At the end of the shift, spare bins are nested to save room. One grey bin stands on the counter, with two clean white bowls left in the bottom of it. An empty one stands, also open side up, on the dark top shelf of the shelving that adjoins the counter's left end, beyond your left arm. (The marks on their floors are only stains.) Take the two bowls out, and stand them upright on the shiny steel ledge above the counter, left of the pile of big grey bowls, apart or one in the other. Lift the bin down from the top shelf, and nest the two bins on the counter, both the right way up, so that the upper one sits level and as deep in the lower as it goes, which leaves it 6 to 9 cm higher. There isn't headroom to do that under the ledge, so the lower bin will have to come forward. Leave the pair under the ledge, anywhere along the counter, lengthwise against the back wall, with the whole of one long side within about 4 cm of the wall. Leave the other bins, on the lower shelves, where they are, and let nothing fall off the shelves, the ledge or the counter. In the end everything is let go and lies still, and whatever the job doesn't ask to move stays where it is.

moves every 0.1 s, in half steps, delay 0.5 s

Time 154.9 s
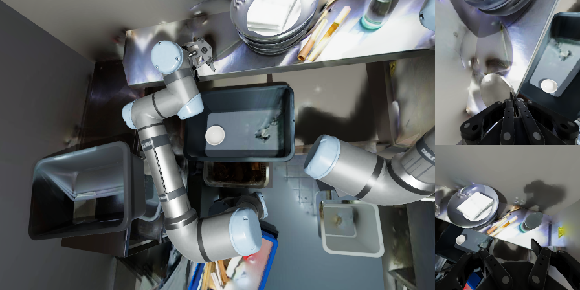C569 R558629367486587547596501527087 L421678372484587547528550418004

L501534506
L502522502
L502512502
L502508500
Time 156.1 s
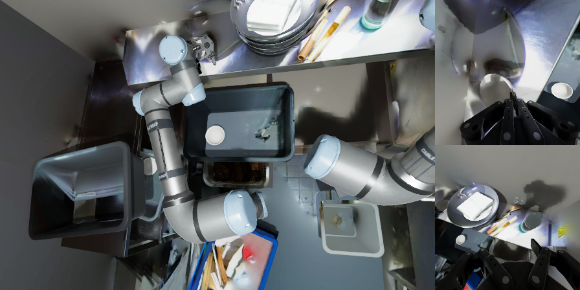C569 R558629367486587547596501527087 L418691385485587548525550417004

L500500500500500500526
L502482490500500500518
L506466481
L511434459
L513406439500498500500
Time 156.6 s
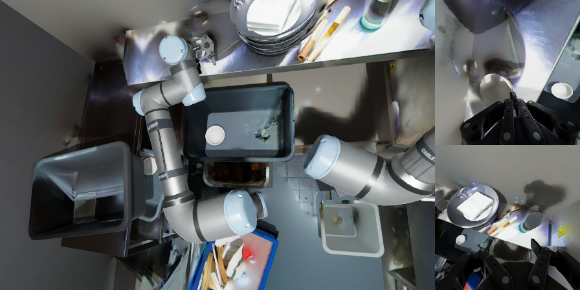C569 R558629367486587547596501527087 L418691385486587548525550417012

L508414395498486498500
L500430357497472497500
L490454320495460495500
L480474297493450494500
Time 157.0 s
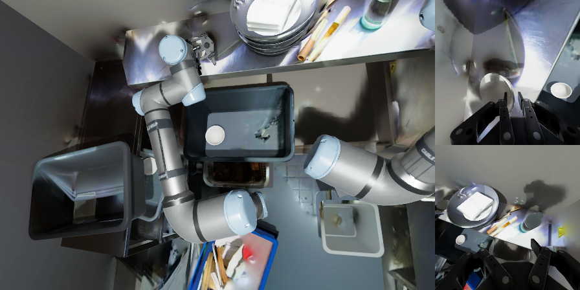C569 R558629367486587547596501527087 L419691384486587547525549417029

L478508289491442494500
L478536289491438494500
L482584316491436494500
L487624342491434492500
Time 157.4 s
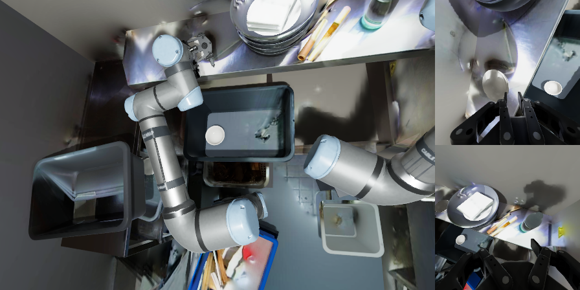C569 R558629367486587547596501527087 L420680371484588545531548418029

L492662384491438492500
L495688417491442494500
L500704445493446494500
L502712462493448494500
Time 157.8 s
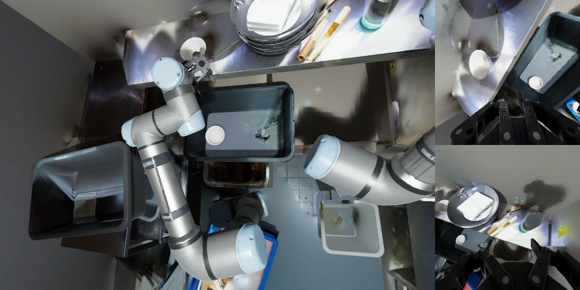C569 R558629367486587547596501527087 L418681349478590538549544425029

L502716470493452494500
L503718476493454496500
L502720480495462497500
L502720482495468497500
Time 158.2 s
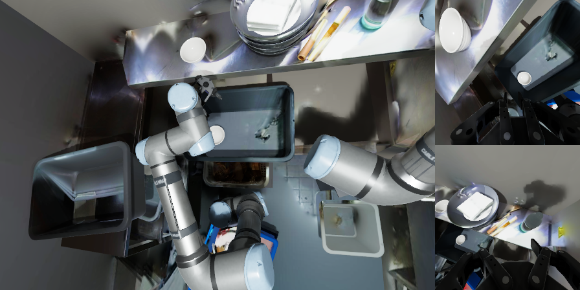C569 R558629367486587547596501527087 L417702333472592527570539440029

L501720486496476499500
L500720490498484500500
L500708492500490500500
L499696494
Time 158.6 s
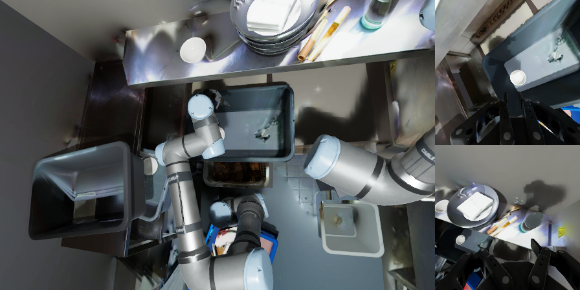C569 R558629367486587547596501527087 L417725330470593519581536453029

L499660494
L499630496
L499586496
L498552498
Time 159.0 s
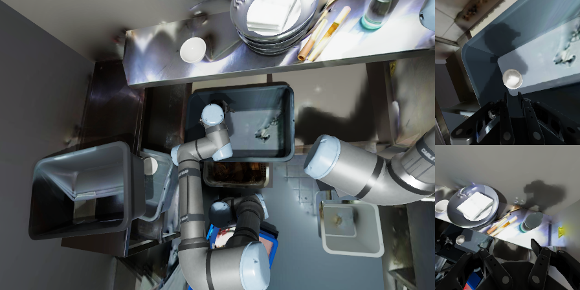C569 R558629367486587547596501527087 L418752329469594514586534461029

L498526500
L498512500
L498504500
hold
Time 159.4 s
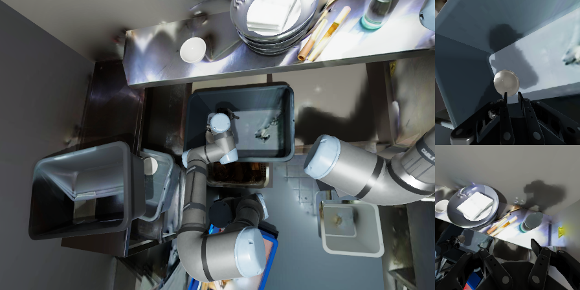C569 R558629367486587547596501527087 L418773328469594513586534463029

hold
hold
hold
hold
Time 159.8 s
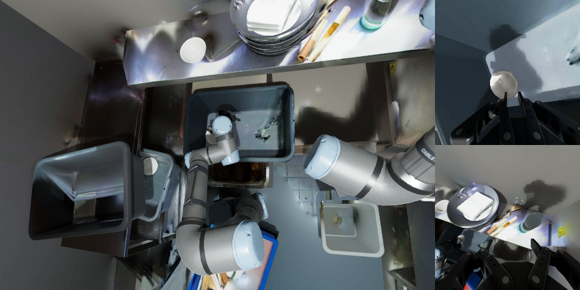C569 R558629367486587547596501527087 L418778328469594514586534463029

L502516500
L504534501
L504564501
L504590499
L498596502
L493596503
L489584504
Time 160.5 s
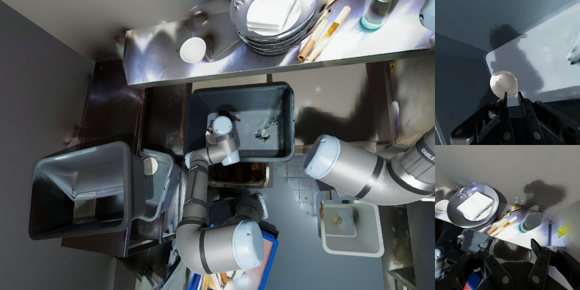C569 R558629367486587547596501527087 L418778328469594514586534463029

L485574505
L487552503
L491534502
L496520501498500500470
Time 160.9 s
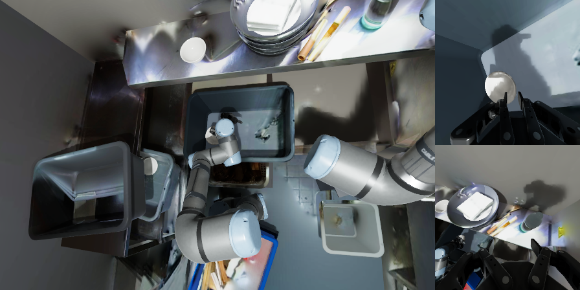C569 R558629367486587547596501527087 L418787328469594514586534463029

L498512502498500500470
L500508502498500500470
L500504502
L500502502500500500480
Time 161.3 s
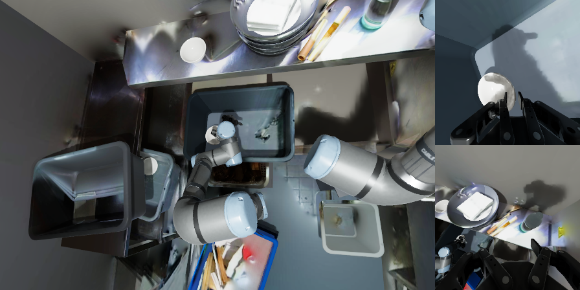C569 R558629367486587547596501527087 L416797329468594514586535463029

L500500500500500500490
L500488500500500500491
L500476498500500500490
L500452498
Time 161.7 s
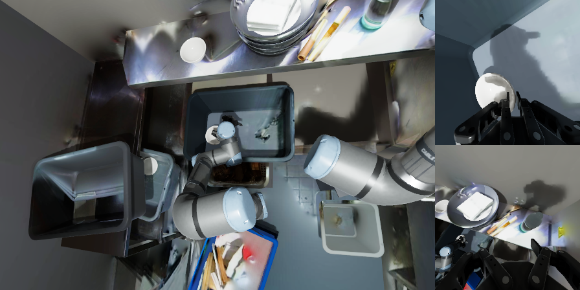C569 R558629367486587547596501527087 L416798329468594513586534463015

L500430500
L502414500500500500492
L502406500500500500494
L502414500502500500494
L502426500502500500494
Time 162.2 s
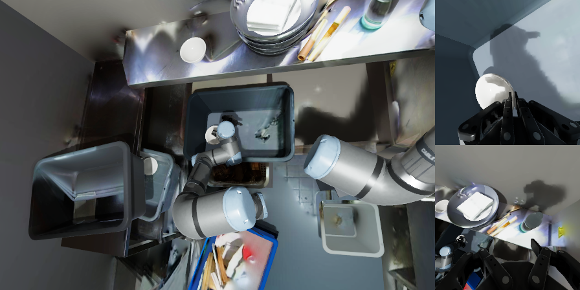C569 R558629367486587547596501527087 L416797329468594513586534463009

L500448498
L500466498
L500478498
L502486500
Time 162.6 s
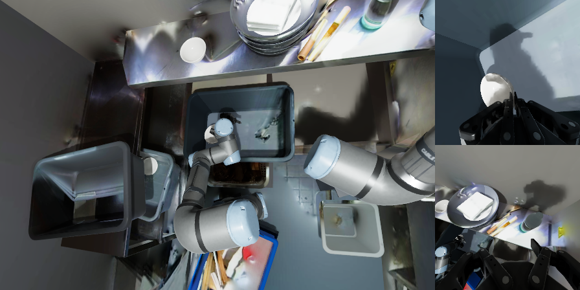C569 R558629367486587547596501527087 L416789329469594512586534463006

L502490500
L502494500
hold
hold
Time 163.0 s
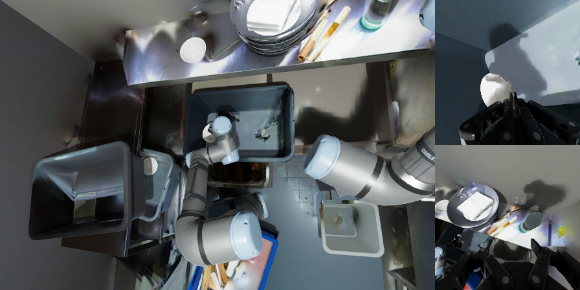C569 R558629367486587547596501527087 L416782329468594513586534463006

hold
hold
hold
L498480500
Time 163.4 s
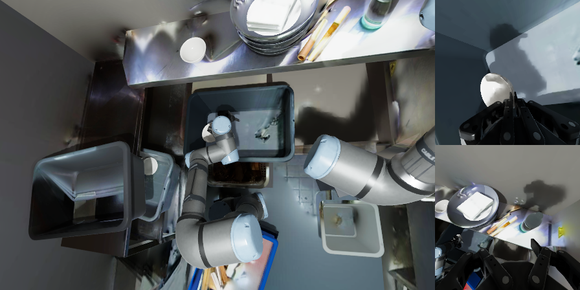C569 R558629367486587547596501527087 L416781329468594513586534463006

L494460499500502500494
L490414498500506500494
L488374497502508502494
L484334499502512502494
L480304500503514505494
L473286502503520505494
L467276503505524505494
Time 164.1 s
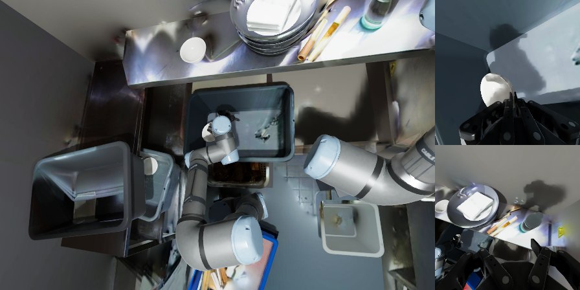C569 R558629367486587547596501527087 L416778329468594513586534462006

L458274507505530505494
L450274512507536508494
L441274518507544508494
L436276523509550508494
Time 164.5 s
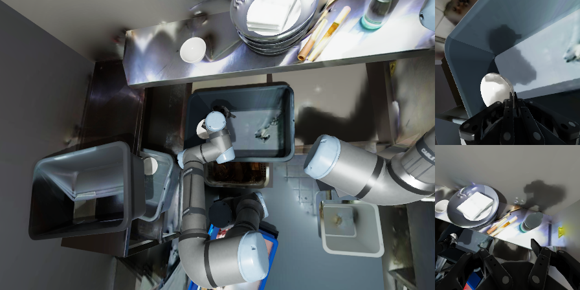C569 R558629367486587547596501527087 L414761329468593516584536459006

L429278526508554510494
L426280529510558510494
L422284540510560510494
L420288550510560510494
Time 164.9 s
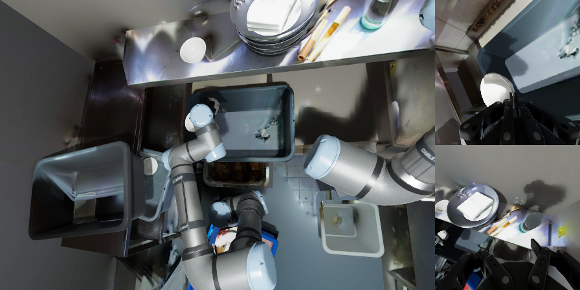C569 R558629367486587547596501527087 L409734330468592521578539450006

L420316589509558508494
L421342622509556508494
L431390661507550506494
L437432689505542503494
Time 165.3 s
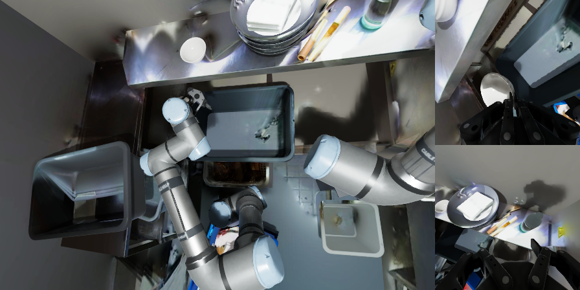C569 R558629367486587547596501527087 L400703334471590533561544434006

L445470709503536503494
L453494721502530500494
L462524705500524500494
L469546684500520500494
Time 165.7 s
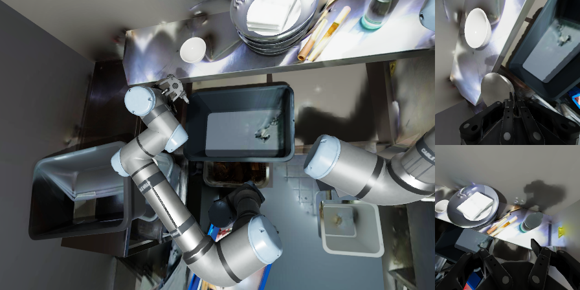C569 R558629367486587547596501527087 L390682346477587543542549423006

L480566633500514500494
L487580587500510500494
L493576550
L497570526
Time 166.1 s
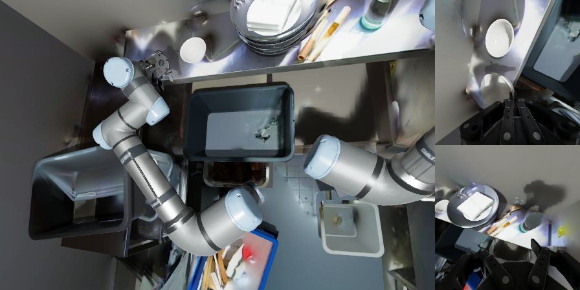C569 R558629367486587547596501527087 L384678370482587547530550419006

L499552512
L501534506
L500520502
L500512502
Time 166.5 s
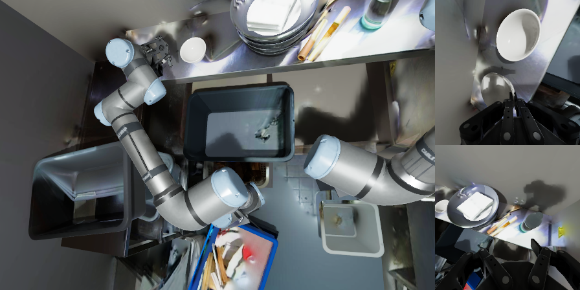C569 R558629367486587547596501527087 L381684385485587548526550417006

L500506500
L500504500
hold
hold
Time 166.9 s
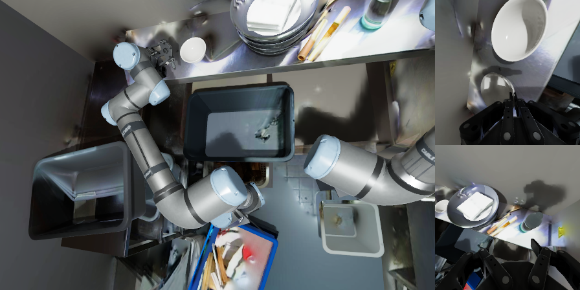C569 R558629367486587547596501527087 L381691387485587548525550417006

hold
L500502498498500500524
L500502498498500500524
L500502498498500500524
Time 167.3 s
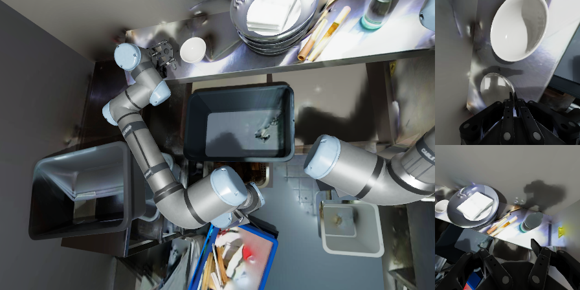C569 R558629367486587547596501527087 L381691387485586548525550417006

L500502498498500500524
L502480490500500500517
L504460480
L508426461
L512398443
